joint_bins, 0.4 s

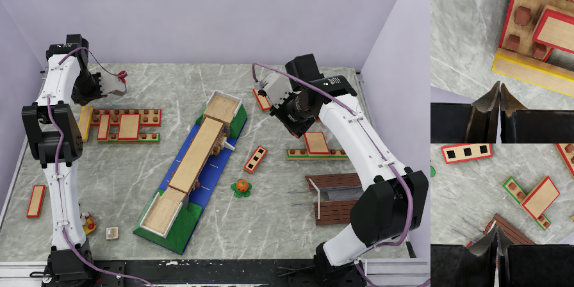R joints 16 89 85 -65 -2 -32, 325 -224 202, 36 14 -92, 72 -67 18, 0. L joints 3 142 132 -72 2 82, 519 379 70, 19 -2 -98, -96 -22 -18, 0. Camera -189 9 974, 52 -4 -85, -2 -100 3

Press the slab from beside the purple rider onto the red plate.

128 128 128 128 128 128 0 138 87 57 160 132 90 117
